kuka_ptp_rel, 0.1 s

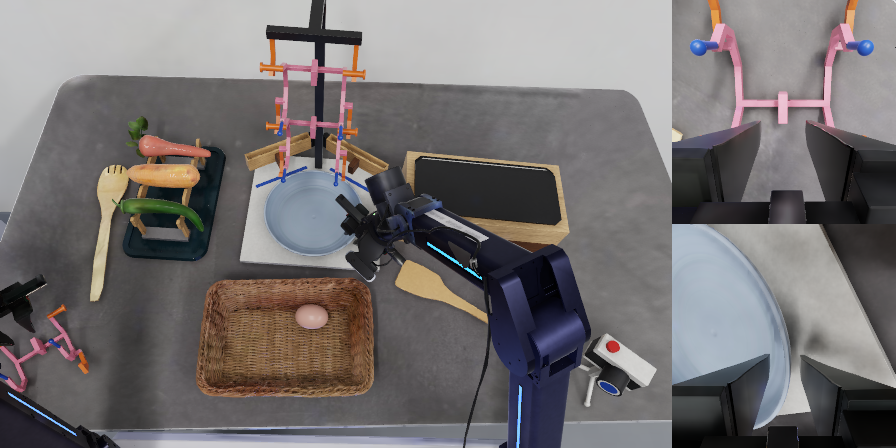R joints 25 119 81 -25 -14 -116, 421 -52 33, 26 40 -88, -51 -71 -48, 23. L joints 44 106 76 -71 0 6, 206 496 66, -17 -14 -98, -61 79 0, 30. Camera -3 5 860, 48 -3 -88, 2 -100 4

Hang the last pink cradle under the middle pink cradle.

R: PTP_REL {A1 -0.21, A2 -1.16, A3 -0.40, A4 -0.92, A5 -0.11, A6 -0.23}
R: GRIP(23.8)
L: PTP_REL {A1 -0.02, A2 0.14, A3 -1.32, A4 1.51, A5 0.00, A6 -0.16}
L: GRIP(29.6)
